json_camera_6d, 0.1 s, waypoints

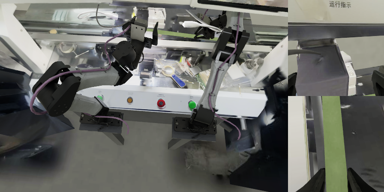R 292 -337 911, -64 17 75, 24 -88 40, 26. L 5 -295 661, 32 -94 13, 95 30 -12, 90. Camera 826, 0 -40 -92
{"right": {"position": [0.292, -0.337, 0.911], "rotation": [-0.733, -0.435, -0.523, 0.236, -0.884, 0.404], "gripper": 0.026}, "left": {"position": [0.005, -0.295, 0.661], "rotation": [-0.075, -0.166, -0.983, 0.945, 0.303, -0.123], "gripper": 0.090}}

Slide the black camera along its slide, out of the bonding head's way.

{"right": {"position": [0.292, -0.338, 0.905], "rotation": [-0.739, -0.430, -0.518, 0.236, -0.886, 0.399], "gripper": 0.000}, "left": {"position": [0.005, -0.295, 0.662], "rotation": [-0.073, -0.170, -0.983, 0.941, 0.314, -0.125], "gripper": 0.090}}
